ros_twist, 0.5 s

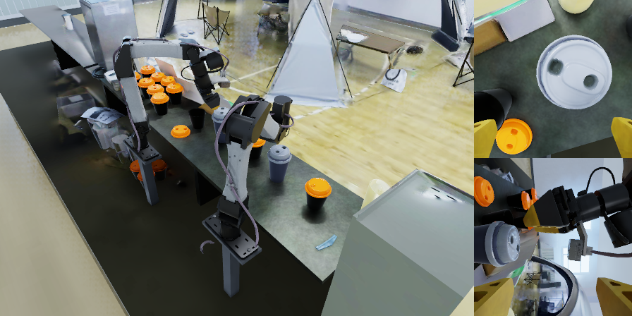R 300 -21 228, -16 99 0, 2 1 100, 64. L 284 165 187, 27 -8 -96, -32 -95 -1, 93. Camera -426 -849 852, 51 60 -62, 77 -64 0

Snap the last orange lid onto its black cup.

right_twist: {linear: {x: 0.000, y: 0.000, z: 0.000}, angular: {x: 0.00, y: 0.00, z: 0.00}}
right_gripper: {position: 0.064}
left_twist: {linear: {x: -0.130, y: 0.191, z: -0.132}, angular: {x: 0.01, y: 0.06, z: 0.39}}
left_gripper: {position: 0.094}
